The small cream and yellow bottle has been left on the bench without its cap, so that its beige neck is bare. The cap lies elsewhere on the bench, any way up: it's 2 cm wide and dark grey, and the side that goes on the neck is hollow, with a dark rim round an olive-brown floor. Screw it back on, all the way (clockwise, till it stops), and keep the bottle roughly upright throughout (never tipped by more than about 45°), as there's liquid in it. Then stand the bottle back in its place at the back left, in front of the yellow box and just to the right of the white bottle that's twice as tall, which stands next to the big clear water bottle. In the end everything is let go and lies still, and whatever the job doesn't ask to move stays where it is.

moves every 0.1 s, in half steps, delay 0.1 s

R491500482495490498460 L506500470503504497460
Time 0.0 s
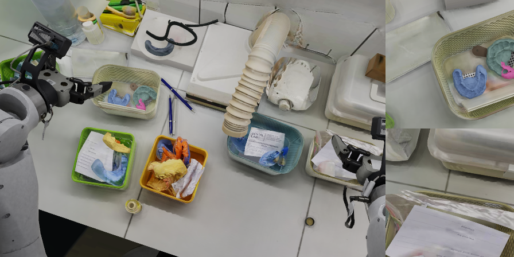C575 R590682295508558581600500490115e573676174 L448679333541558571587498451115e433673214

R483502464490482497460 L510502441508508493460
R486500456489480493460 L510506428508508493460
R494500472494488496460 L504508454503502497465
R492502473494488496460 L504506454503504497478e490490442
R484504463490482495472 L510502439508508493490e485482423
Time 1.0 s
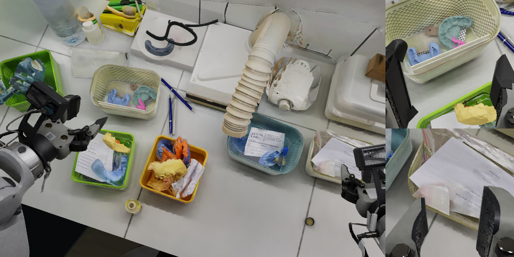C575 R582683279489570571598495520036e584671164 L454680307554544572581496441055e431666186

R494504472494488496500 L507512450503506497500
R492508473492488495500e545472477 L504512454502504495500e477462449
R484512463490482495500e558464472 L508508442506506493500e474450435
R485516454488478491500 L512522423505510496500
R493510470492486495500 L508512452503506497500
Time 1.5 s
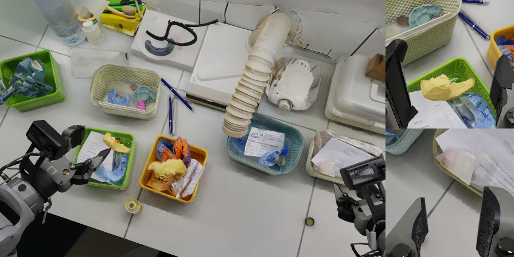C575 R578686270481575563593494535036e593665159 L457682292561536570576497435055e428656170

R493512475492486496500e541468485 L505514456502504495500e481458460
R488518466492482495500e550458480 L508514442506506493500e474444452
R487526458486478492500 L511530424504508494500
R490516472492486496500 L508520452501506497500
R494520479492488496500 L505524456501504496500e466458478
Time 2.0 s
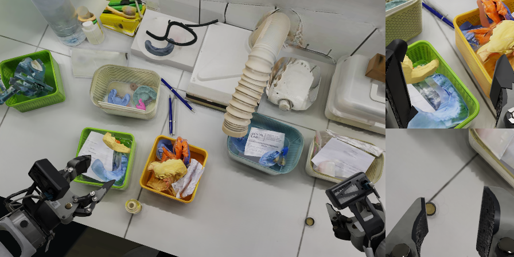C575 R576689263476580554587494548036e602658155 L459686279566530569573496431055e427645160

R490530472490482495500e541462496 L509524443508508493500e449448478
R488536468487478494500e550456497 L513540425504512494500
R496526476492486495500 L507526455501506497500
R496528484492488496500 L506532464501504497500e456474503
R495534485490484495500e528480513 L508536463506506493500e447478511
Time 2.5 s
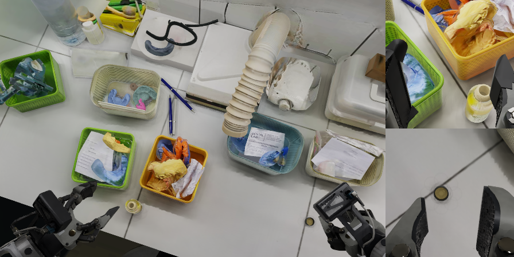C575 R573697256471585543578496562036e608652155 L462691267572520567568498427055e420637157

R498534488490484495500e531478516 L510546452501510496500
R500526489494486496500 L507536466501506497500
R500520494495492498500 L503524478503504497500
R501518496495492498500 L502522487503504497500
R501514497495488498500e522486520 L502522493503504497500e477510519
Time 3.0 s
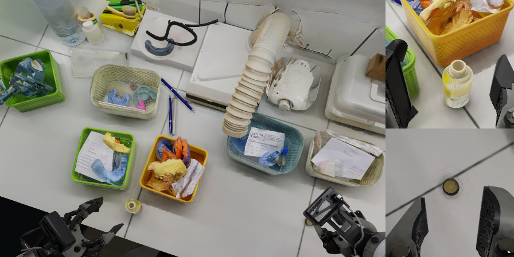C575 R572702255469588536572497569036e612650158 L463698260575517564565497424055e414636159

R502512499495490498500e525484521 L501520497503504497500e477510519
R506512498494492496500 L501516496503504497500
R504510499495492498500 L501514497504504499500
R502510499495492498500 L501516497504504499500
R502510499497492497500 L501516497
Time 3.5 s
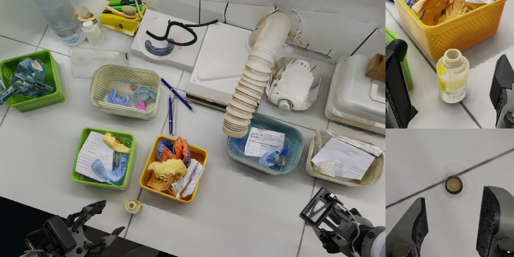C575 R572705254468590529566499575036e615648162 L463702259578512562562498422055e411639162

R502508499497494499500e516486513 L501512497502502499500
R503504501e514486510 L500506500
R504502501
hold
hold
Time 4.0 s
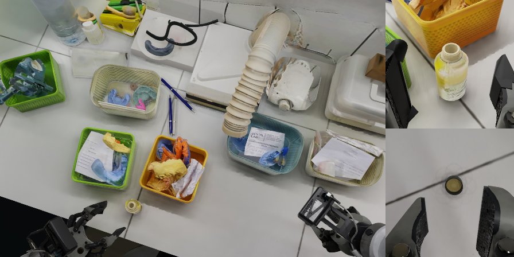C575 R572705254467590528564500577036e617647163 L463704259578512561562499421055e410640163

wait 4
R502524499507500506500
R502548499511500513500
R501540491503502509500
R499534492503502508500
R498534501508500510500
